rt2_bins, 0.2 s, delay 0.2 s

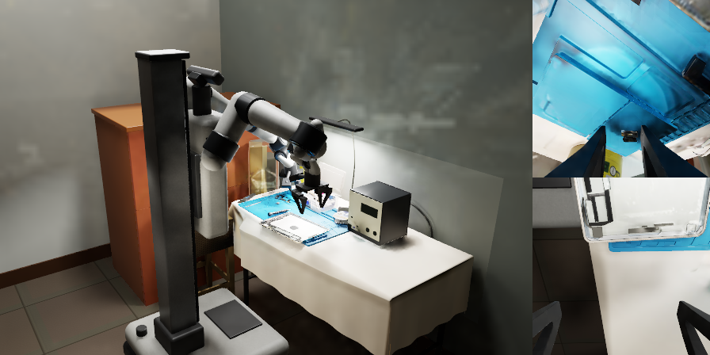R 309 -182 145, 1 -1 -100, 100 0 1, 89. L 563 233 27, 25 6 -97, -61 79 -11, 27. Camera -731 -1366 832, 54 77 -34, 81 -58 0

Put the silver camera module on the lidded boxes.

0 128 128 128 128 128 128 3 123 126 134 128 129 119 177
